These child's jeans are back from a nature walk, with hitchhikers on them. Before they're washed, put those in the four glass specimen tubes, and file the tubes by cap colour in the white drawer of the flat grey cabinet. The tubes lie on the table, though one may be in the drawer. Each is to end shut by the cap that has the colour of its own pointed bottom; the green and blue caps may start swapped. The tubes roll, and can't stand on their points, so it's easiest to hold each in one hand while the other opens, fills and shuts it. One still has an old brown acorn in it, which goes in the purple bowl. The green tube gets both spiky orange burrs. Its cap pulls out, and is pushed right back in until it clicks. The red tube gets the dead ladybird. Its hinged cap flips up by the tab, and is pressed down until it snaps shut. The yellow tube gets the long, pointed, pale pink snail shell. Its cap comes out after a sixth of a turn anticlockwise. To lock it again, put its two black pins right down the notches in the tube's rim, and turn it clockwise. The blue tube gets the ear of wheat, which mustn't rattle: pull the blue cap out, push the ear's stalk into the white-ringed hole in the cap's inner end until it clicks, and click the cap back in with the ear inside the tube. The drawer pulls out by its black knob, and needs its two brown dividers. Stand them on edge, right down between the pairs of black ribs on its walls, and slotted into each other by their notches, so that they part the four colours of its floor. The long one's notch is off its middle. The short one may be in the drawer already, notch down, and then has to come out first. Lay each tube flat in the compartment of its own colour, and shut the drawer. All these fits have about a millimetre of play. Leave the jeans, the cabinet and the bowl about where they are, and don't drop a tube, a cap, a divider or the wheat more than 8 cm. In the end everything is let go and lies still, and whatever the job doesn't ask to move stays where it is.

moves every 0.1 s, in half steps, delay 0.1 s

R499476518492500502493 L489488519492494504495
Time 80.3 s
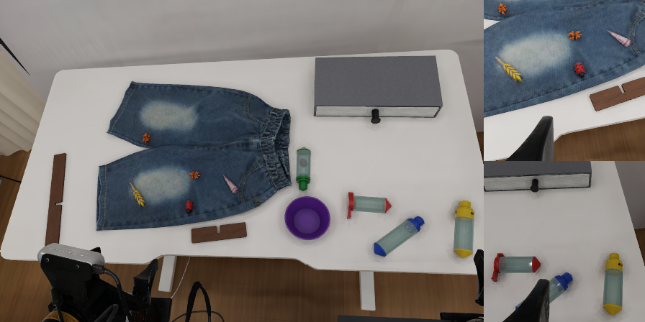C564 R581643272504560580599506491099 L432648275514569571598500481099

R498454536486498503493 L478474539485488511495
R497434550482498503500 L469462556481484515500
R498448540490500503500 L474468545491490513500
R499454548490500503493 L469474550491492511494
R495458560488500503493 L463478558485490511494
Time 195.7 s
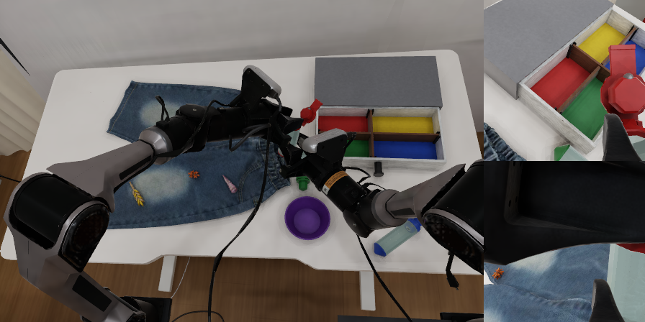C564 R502672341444521580580539546035 L506660346573557537556478420030

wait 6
R504508494502494492490 L490472503
R507514488505488482490 L482444503
R509516484507486478490 L478430505
R509518478511482471490 L496434494490504499495
R511520473512480467490 L513450481478508499495
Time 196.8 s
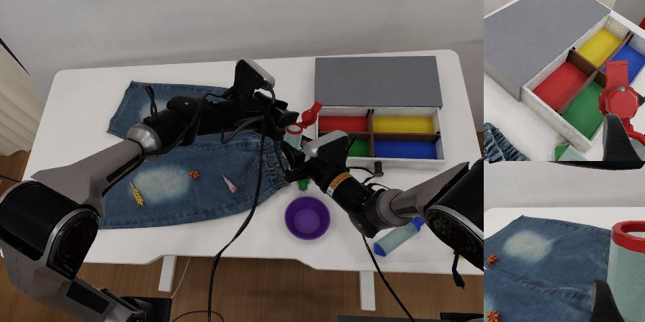C564 R504675339441525577580527553035 L504650345575557534555475420027

R512522469512476463490 L527476473466510502492
R514526467512474463490 L535494472460510506493
R514526465512474463490 L535514474459508514492
R514526461514472463490 L531526474457506518493
R514526459514472463490 L519532479459500524493
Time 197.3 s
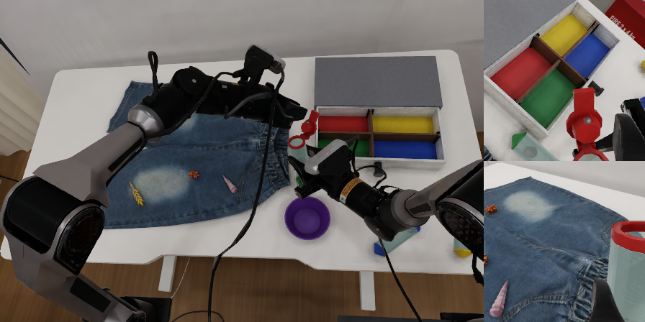C564 R508680333436534569573502568035 L510649340573568512553457427014

R516526459514472463490 L511532483463496526494
R518526457512470465490 L503532490466492530495
R518526457512472467490 L498530494471490530500
R512518467509478478490 L496522498481490523500
R509514474507484482490 L502524502489492517495
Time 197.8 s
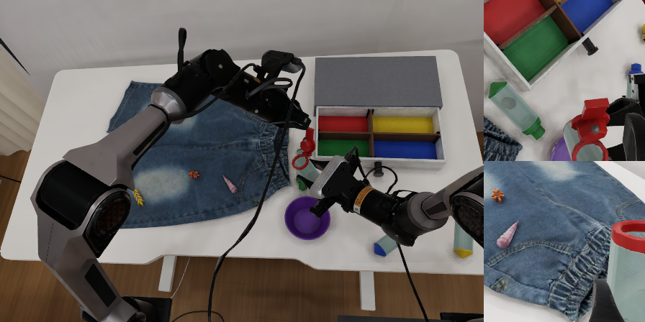C564 R511684326432541561560484578035 L510654337560580500563452439005

R507510480505488488490 L508526504495494510495
R505508482503488488490 L512526505496496508500
R505508484501490490490 L514524505498496508500
R505506486502492492490 L512520507498496506500
R505508486502492492490 L512518507498496506506
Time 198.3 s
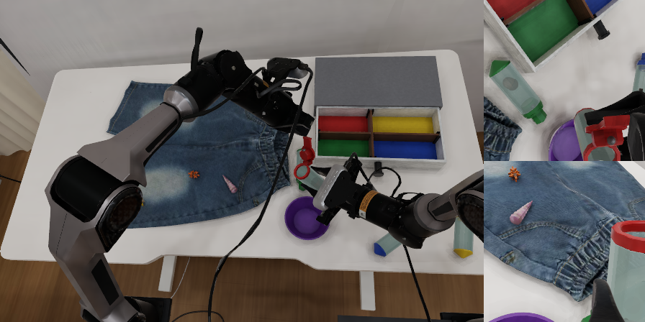C564 R512685323431544557553477582035 L511659337555583496567453443000

R505508486502492492490 L512518507500496506500
R505506486502492492490 L510518507500496506500
R503504490502494494490 L508512508
R502504492500496496490 L507506510
R502504494 L507502510
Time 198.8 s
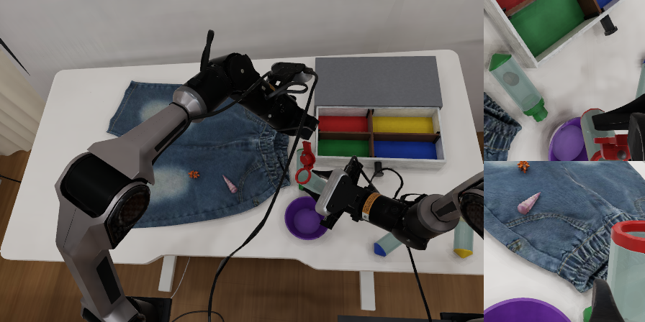C564 R513686321430545555549474583035 L512662337553585495569453445000

R502502496 L506500508
R502504496 L506500508
R502504496 L506500508
R502502496 L504500508
L502500506
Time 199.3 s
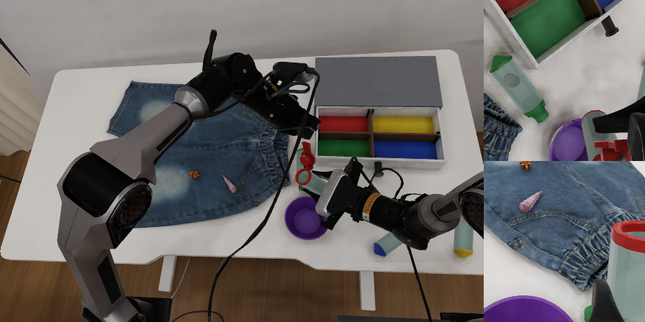C564 R513686321430546555548474584035 L513662337553585496570454445000

L500500504
hold
hold
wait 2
L502516494498498500500
L505534488496498500500
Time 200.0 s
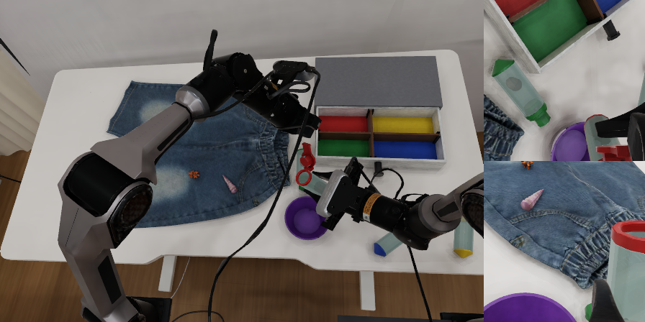C564 R513686321430546555548474584035 L513662338553585498570455445000

L486528469
L470514454
L461504442
R498496504 L461502438
R496494506 L469518436
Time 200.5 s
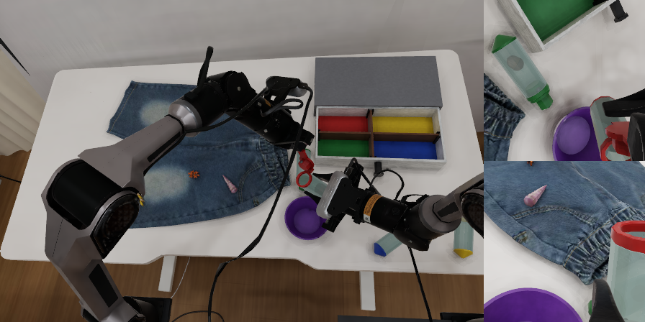C564 R513687320430547554547474584035 L507666328552585497571455446000

R498494506 L475530435
R498496504 L487536443
R498496504 L496536452
R498496504 L500528464
R496496504 L505524476
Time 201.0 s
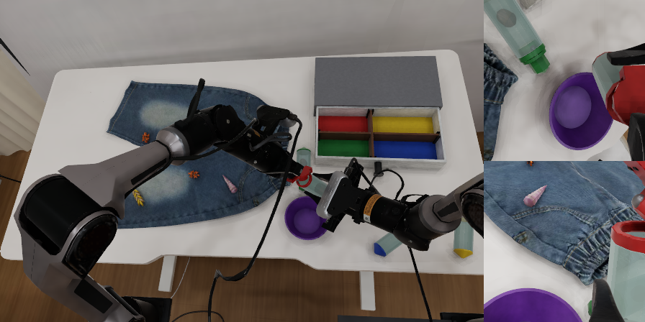C564 R513687320430547554548474584035 L504674319552585497571455446000

R498498502 L509520485
L511518489
L509516489
L507520486
L507526484494500502500
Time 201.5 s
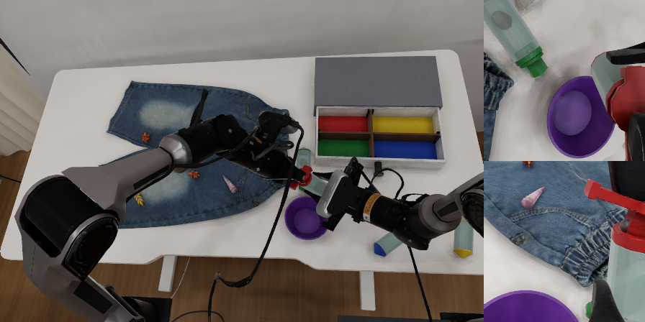C564 R513687321430547554548474584035 L506674319554584500571455445000

L507530482492502502500
R496496498 L509534480492502502500
R496494500 L509532478492502502500
R496490502 L505528478492502502500
R494488502 L503526476492504504500
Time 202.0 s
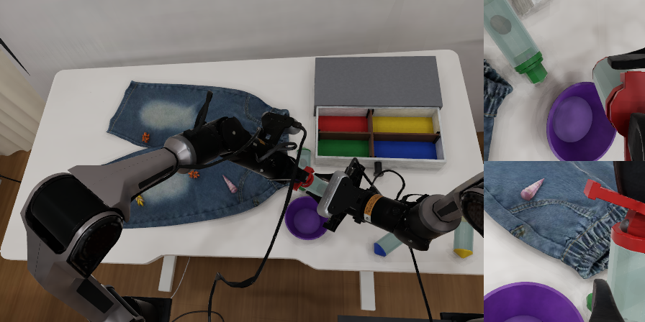C564 R514688320432549554548475584035 L507676320554584501571455446000

R494488502 L501524476492504504500
R494490502 L501524476492504504500
R494490502 L501524476492504504500
R494490502 L501526474490504505500
R494490502 L499524476492504504500
R494490504 L499520480492502502500
R494488504 L499520482492502502500
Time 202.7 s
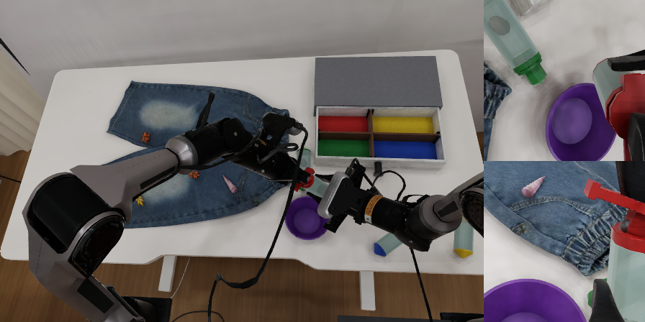C564 R514689320432549554548475584035 L507676319554584501571455446000

R494490504 L499520480492502502500
R494490504 L497520482494502502500
R494490504 L497518482494502502500
L497514486494502502500
L497512488494502502500
L497512488
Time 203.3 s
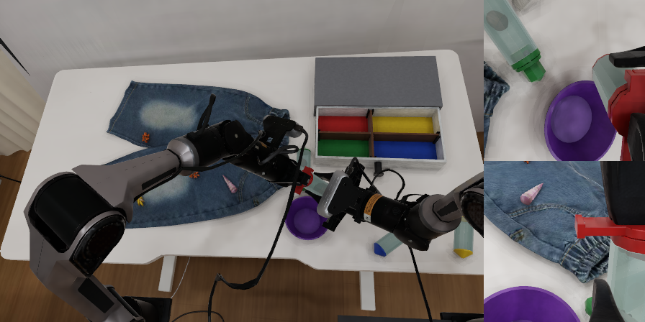C564 R514687321431547554548474584035 L507677319554584500571455446000

L497510488
L497510488
L497512488
L497512488
L497512488
L497510488
L497510488
L497512488
L471470489
L445428491
L449436491
R510518493496502494490 L466456498
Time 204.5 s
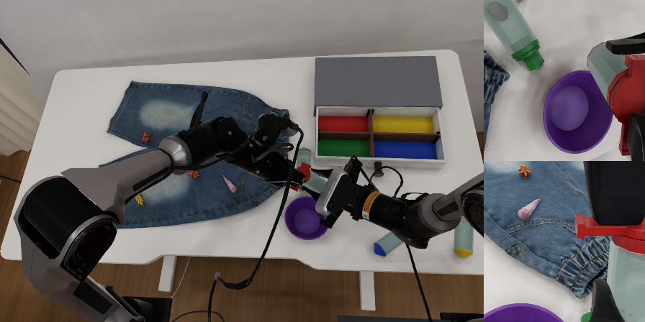C564 R511681323428539557549472582035 L503672316552585496571454447000

R519542485489502487490 L484474507
R519542485487502487490 L489478511
R517540485489502487490 L491476513
R513532489491502488490 L491476513506498498500
R510520493496500494490 L493480510
